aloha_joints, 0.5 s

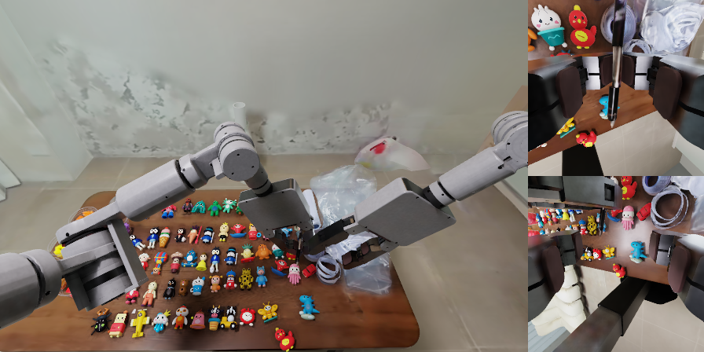R joints -40 42 53 -113 91 90 57, 401 -169 200, 6 54 -84, -9 -84 -54, 101. L joints -138 -106 151 -76 -47 87 -67, 471 -118 105, -5 -42 -91, -10 -90 42, 14. Torso joints 314. Base. Camera 60 1 801, 73 0 -68, 0 -100 -1
[-2.401, -1.845, 2.643, -1.327, -0.827, 1.518, -1.173, 0.14, -0.695, 0.724, 0.928, -1.966, 1.591, 1.573, 0.989, 1.00, 0.314, 0.000, 0.000, 0.000]

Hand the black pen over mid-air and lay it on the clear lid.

[-2.401, -1.845, 2.643, -1.327, -0.827, 1.518, -1.173, 0.14, -0.695, 0.724, 0.928, -1.966, 1.591, 1.573, 0.989, 1.00, 0.314, 0.018, 0.016, 0.000]
